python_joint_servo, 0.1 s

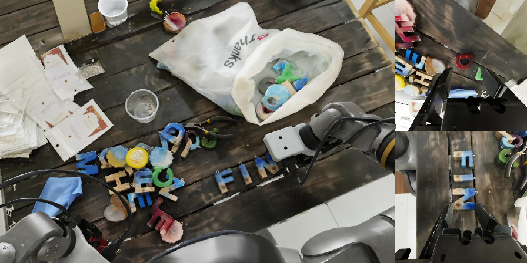R joints -17 -84 43 -6 27 -5 58, 178 -197 28, -6 50 -86, 100 0 -7, 40. L joints -91 99 -110 -37 7 -16 -63, 147 193 60, -10 -5 -99, -51 86 1, 51. Camera 84 4 701, 30 -11 -95, -34 -94 0
right.servo_j([-0.295, -1.461, 0.750, -0.113, 0.475, -0.090, 1.015])
right.gripper.move(0.040)
left.servo_j([-1.596, 1.722, -1.921, -0.646, 0.123, -0.273, -1.101])
left.gripper.move(0.051)

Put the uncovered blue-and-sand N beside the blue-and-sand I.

right.servo_j([-0.290, -1.443, 0.755, -0.101, 0.458, -0.094, 1.003])
right.gripper.move(0.000)
